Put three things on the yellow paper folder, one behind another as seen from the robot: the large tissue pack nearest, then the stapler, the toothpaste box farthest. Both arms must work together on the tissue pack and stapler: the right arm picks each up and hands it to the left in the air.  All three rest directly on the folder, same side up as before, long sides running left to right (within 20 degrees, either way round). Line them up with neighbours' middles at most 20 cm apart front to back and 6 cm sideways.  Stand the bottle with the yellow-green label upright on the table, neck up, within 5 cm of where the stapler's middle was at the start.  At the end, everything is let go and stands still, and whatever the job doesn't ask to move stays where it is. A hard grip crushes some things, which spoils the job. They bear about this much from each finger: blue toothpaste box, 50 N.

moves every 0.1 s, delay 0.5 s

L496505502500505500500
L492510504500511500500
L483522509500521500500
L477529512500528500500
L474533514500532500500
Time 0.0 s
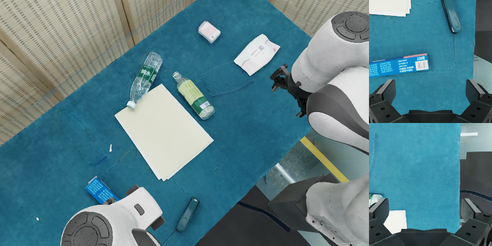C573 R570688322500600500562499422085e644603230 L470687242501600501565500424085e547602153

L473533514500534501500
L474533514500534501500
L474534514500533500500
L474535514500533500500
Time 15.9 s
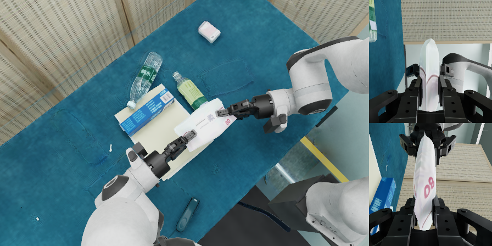C573 R527718324402501481499400499015e607605297 L508718308576499565499400500016e490613218

R503500501500500500540 L499501499
R506503501500500499535 L497500498
R517503499500500499525 L486500489500500501490
R525503497501499500516 L476501481499500502490
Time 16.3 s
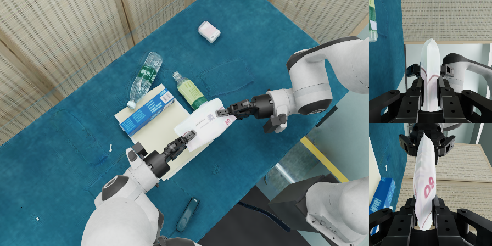C573 R527718324402501481499400500016e607605297 L508718308576499565499400500014e490613218

R524504485507494500507 L466513475494500507490
R517505475513489500500 L464524477489500512490
R502506468520483500500 L474540488485501518490
R494507469524480500500 L485548496483501519490
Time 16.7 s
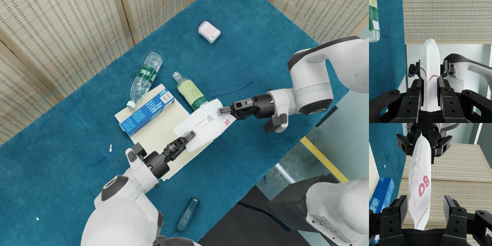C573 R528718324402500481500400500048e607605297 L507719307576500565500400501015e489613217

R489508470526478500500 L497545502487501514490
R489508472527478500500 L500534502493500509490
R491509473526478500500 L496521500498500503530
R490508474526478500500 L497514499500499501530
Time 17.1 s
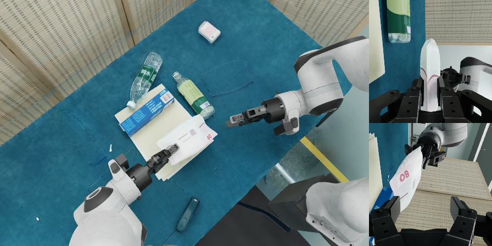C573 R536719316405502470502401485060e609605297 L493727298574519564514402513015e488612215

R488509474527478501500 L499512500500500500530
R489509474527478501500 L499511500501500500521
R489510474527479500500 L498508501501500500512
R489510475527479500500 L498506500
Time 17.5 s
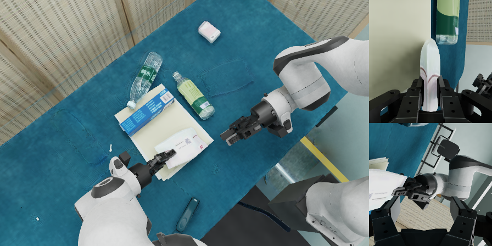C573 R531721303419518444515414451060e606602291 L490744298569542558532409528015e490614219

R489510475527479500500 L499503500
R489510476527478500500
R488512477527478501500
R488512477527479501500
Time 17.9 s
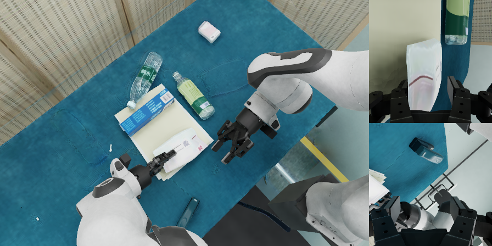C573 R526724291439541432537439430060e605599281 L490749297569543558532410528043e488617221

R488515478526480501500
R488516479526480501500
R489516483520485501500
R491516486515490500500
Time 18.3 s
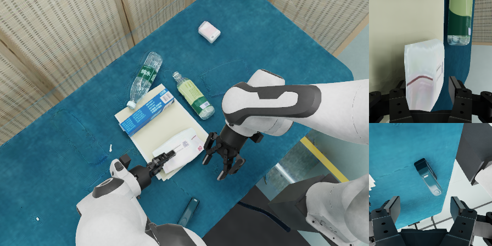C573 R521728280461567437562469428060e605597269 L490750297569543558532410528045e487618222

R495512495507495500500
R496507499503499500500
R497501503
R498500503
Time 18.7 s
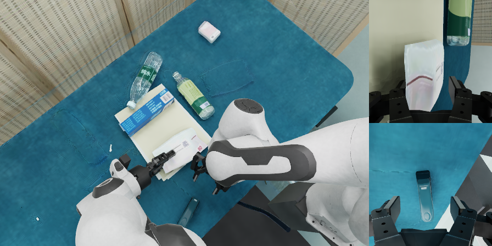C573 R516734270476587456583495444060e604596262 L489750297569542559532409528045e487618222

R499501501
hold
hold
hold
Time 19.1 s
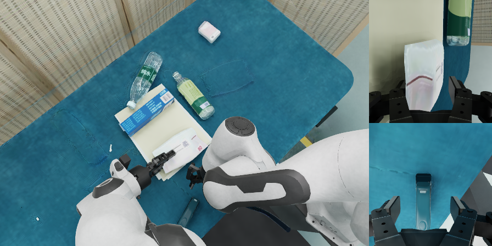C573 R514738266479591463587500450060e601597262 L489750297569542559532409528045e487618222

hold
hold
hold
R498506498 L497500497
R496513496 L493500494
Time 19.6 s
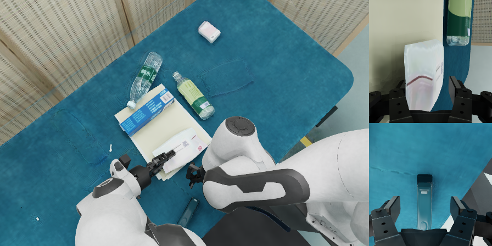C573 R514738267479591464587500450060e601597262 L489750297569542559532409528045e487618222

R492526491500501500500 L486500487
R490534487500502500500 L480500482
R490535486 L477493480500501501500
R491530488 L477487480501503502500
R492517493500501501460 L485471486504509508500
R495511495500501500460 L490460490506513513500
